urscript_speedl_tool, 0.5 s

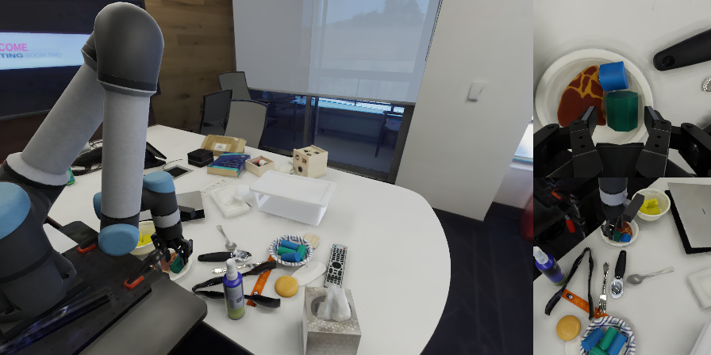R -300 611 617, -1 100 0, 95 1 -30, 54. Camera 658, 0 46 89, 100 1 0

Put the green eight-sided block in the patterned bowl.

speedl(in_tool([0.001, 0.000, 0.010, 0.00, 0.00, 0.00]), a=5)
rq_move(93)
